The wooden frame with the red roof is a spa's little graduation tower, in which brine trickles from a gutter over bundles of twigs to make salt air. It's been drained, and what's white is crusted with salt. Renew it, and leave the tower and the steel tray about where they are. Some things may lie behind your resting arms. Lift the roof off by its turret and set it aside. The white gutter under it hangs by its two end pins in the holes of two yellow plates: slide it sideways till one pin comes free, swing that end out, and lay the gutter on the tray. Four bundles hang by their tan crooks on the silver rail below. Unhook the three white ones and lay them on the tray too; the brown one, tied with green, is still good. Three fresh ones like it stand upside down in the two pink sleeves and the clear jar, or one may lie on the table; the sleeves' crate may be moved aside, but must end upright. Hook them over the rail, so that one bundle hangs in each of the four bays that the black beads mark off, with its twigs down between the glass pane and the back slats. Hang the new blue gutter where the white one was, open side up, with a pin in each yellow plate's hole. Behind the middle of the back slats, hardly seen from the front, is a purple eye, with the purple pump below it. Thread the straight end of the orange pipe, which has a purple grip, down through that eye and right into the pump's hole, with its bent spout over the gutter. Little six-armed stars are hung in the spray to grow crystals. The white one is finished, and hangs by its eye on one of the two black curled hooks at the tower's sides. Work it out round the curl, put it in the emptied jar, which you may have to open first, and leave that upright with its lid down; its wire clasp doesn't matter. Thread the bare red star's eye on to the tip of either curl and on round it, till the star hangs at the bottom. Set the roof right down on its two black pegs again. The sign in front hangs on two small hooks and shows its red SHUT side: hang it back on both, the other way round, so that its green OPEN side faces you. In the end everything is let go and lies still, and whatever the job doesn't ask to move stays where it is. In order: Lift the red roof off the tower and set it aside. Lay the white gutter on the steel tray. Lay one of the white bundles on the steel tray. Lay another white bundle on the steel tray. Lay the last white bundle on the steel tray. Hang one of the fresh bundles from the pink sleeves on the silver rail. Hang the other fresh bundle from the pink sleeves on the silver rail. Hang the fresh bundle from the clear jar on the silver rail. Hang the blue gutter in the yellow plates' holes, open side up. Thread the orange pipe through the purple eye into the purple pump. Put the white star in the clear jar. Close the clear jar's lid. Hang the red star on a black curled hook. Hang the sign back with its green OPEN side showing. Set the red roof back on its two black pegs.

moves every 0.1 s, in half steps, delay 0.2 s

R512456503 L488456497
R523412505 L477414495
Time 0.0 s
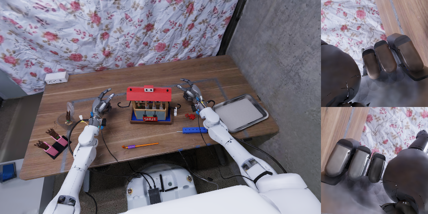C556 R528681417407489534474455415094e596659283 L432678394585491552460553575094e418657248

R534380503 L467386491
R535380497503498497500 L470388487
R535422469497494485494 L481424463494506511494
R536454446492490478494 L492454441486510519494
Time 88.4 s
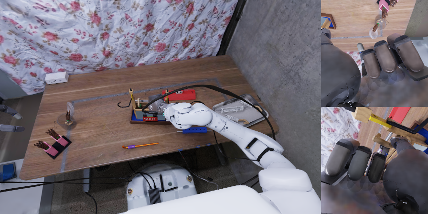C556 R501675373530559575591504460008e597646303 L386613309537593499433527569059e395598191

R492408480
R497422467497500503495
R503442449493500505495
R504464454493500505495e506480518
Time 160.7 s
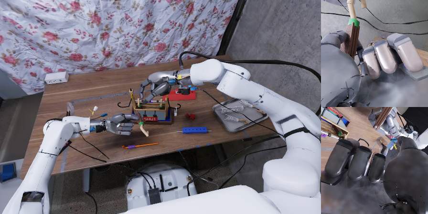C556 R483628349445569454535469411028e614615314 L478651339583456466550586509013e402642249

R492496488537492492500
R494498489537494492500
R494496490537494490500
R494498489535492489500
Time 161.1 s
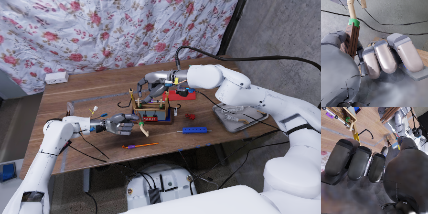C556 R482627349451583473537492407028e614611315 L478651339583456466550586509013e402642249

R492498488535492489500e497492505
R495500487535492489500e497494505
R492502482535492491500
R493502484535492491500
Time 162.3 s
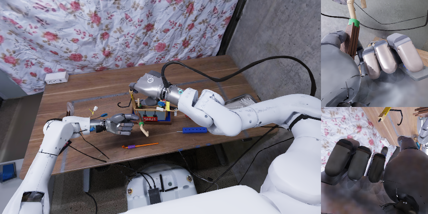C556 R479625347468587537550549429028e612606319 L478651339583456466550586509013e402642249

hold
hold
hold
hold
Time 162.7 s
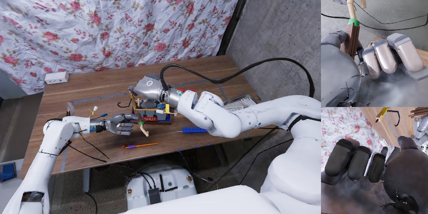C556 R479625347467587536551549429028e612607319 L478651339583456466550586509013e401641249

L484498501512498511490
L467496503524498522490
L458494503529498527490
L461494502529500527490
L461494502529500525490
L461494502529498525490
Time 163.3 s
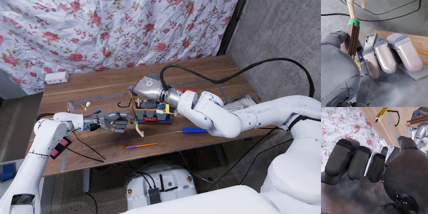C556 R479625347467587536551549429028e612607319 L470650340589478461534590526013e397637246

L461494500529498525490
L461496500529500527490
L459496501527500526490
L459496501527498526490
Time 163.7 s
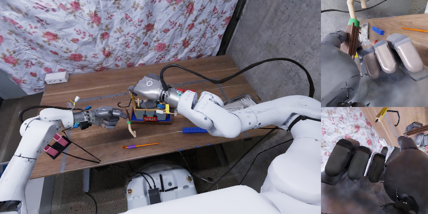C556 R479625347467587536551549429028e612607319 L462649341591503459518587546013e393631241

L461496502529498525490
L461496500529498525490
L461498500527498526490
L461498500527500526490
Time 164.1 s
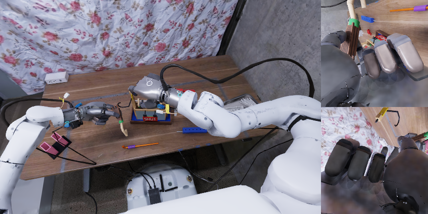C556 R479625347467587536551549429029e612607319 L453648342589528464501577563013e391627235

L461496500529500525490
L461496502529498525490
L461498500527498524490
L461496500527498524490
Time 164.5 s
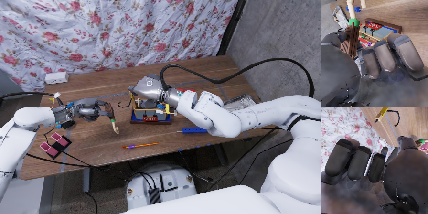C556 R479625347467587536551549429029e612607319 L445647343582551473487561578013e390624229

L461496500527498524490
L463496500529500525490
L463496500529500525490
L463496500527498524490
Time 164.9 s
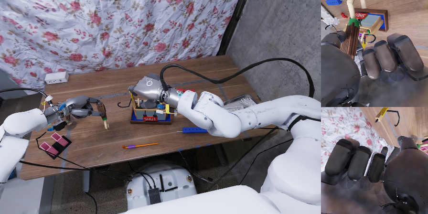C556 R479625347467587536551549429029e612607319 L436646344570570487477540589013e391625222

L463496500527498524490
L464496498528498522490
L462496498528498522490
L461498500527498524490
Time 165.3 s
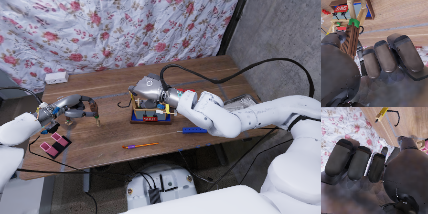C556 R479625347467587536551549429029e612607319 L428645345555583504470516594013e393627216

L465496501526500522490
L472498498523500517490
L474500498517498514490
L486502499509498506490
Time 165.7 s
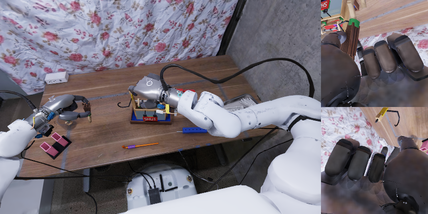C556 R479625347467587536551549429029e612607319 L421644345541589521470492595013e396630211

L488500499507500506490
L485500501509500508490
L484500501510498508490
L484500499510498508490
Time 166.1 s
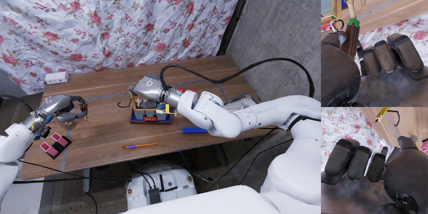C556 R479625347467587536551549429029e612607319 L418644346535590527470484594013e398632209

L486500499510498508490
L488500499509500506490
L494502499
L496504499
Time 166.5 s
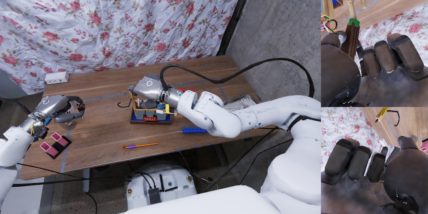C556 R479625347467587536551549429029e612607319 L416644346530589534471475592013e399633208

hold
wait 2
L502502498498498498490e503502497
L515502497499498487490e507508495
L533500497502500474490e513516495
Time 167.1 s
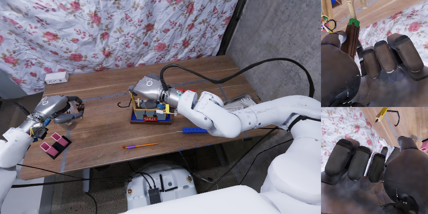C556 R479625347467587536551549429029e612607319 L415644346530589534470475592013e400634207

L546502498502500462490e520526492
L554502497500500451490e526532491
L560498499501498441490e535538489
L562492499500496433490e542544487
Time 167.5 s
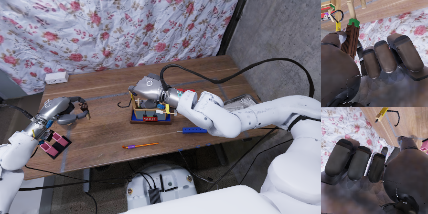C556 R479625347467587536551549429029e612607319 L423643346552578535464482592013e404639206

L559490501498494426490e550546486
L553492501497494420490e556548488
L549494502496494413490e562548489
L542500505493494410490e568546488
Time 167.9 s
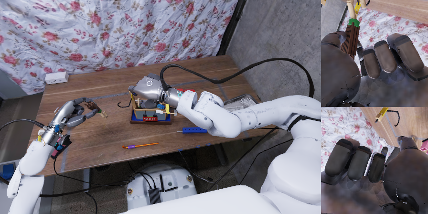C556 R479625347467587536551549429029e612607319 L434639346583540539456504590013e413647203

L537506508489494408490e572544491
L537510510487494407490e575540492
L541518511485498409490e577536494
L545522512484500411490e579532496
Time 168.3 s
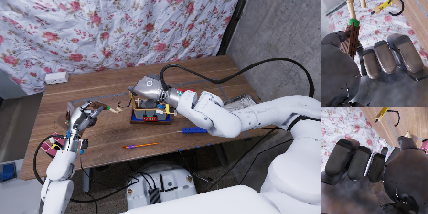C556 R479625347467587536551549429029e612607319 L439639348588482544465537586013e427656202

L550526515486502415490e576526498
L558524515487506419490e573522502
L563522514486508423490e571516501
L565514512488508432490e567512502
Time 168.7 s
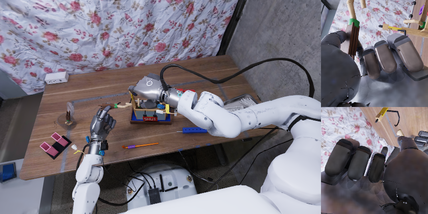C556 R479625347467587536551549429029e612607319 L447644351562438548497559580013e442661201

L565510510490510441490e559508502
L561504509493510449490e551506503
L552500507494510460490e540502503
L540496505496508471490e528502502
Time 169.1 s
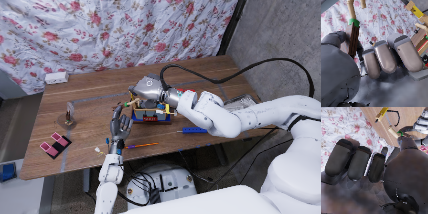C556 R479625347467587536551549429029e612607319 L458647353533421551528560575013e453664202

L524496501498504483490e516500499
L512496501500502492490e508500500
L504498499
hold
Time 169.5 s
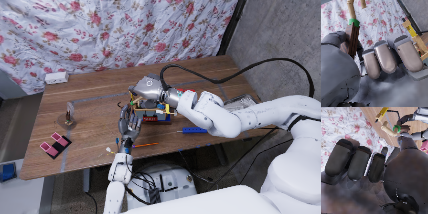C556 R479625347467587536551549429029e612607319 L464647354523418552539557573013e458664202

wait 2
R490518506508494500500
R483530511516490501500
R487544512512492501500
R494538507506496499500
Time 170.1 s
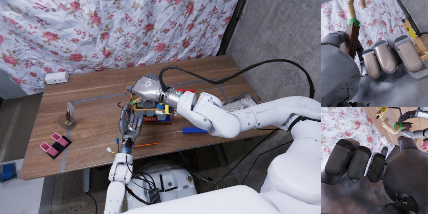C556 R477625348464584541553554435029e612608318 L464647354523417552540556572013e458664202

R496530507
R494524509
R494520509
R494516507
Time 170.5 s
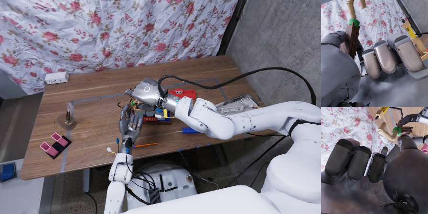C556 R475631349464583543554556438029e613611316 L464647354523417552540556572013e458664202

R494514507
R494514507
R495514505
R497510503
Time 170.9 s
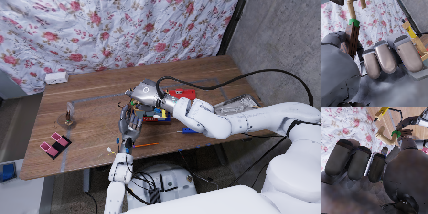C556 R474634351464583543554556438029e612613317 L464646354523417551540556572013e458664202

R498506502
hold
hold
hold
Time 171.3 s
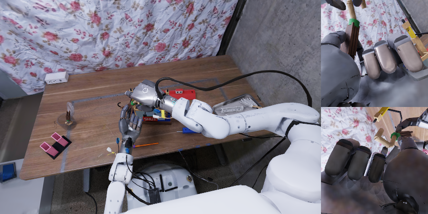C556 R474635351464583543554556437029e611614317 L464646354523417551540556572013e458664202

hold
R500500500502500500470
R500500500500500500470
R500502500500500500495
R500500500500500500495
R500500500500500500495
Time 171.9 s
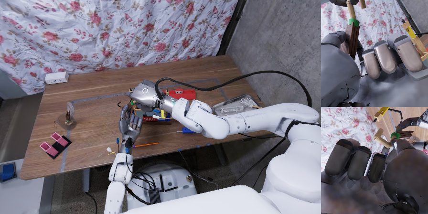C556 R474635351464583543554556438007e611614317 L464646354523417551540556572013e458664202

hold
hold
hold
hold
L500500500500500500514
L500500500500500500509
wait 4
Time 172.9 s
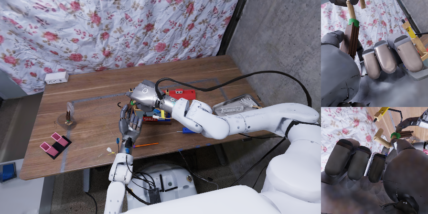C556 R474635351464583543554556438007e611614317 L464647354523417551540556572018e458664202

L500500500500500500519
L500500500500500500519
L500500500500500500508
hold
hold
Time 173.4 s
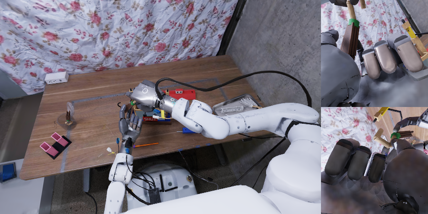C556 R474635351464583543554556438007e611614317 L464647354523417551540556572035e458664201

hold
L499522484500500500507
L500540469500500500507
L502544474
L501538478
L501532478
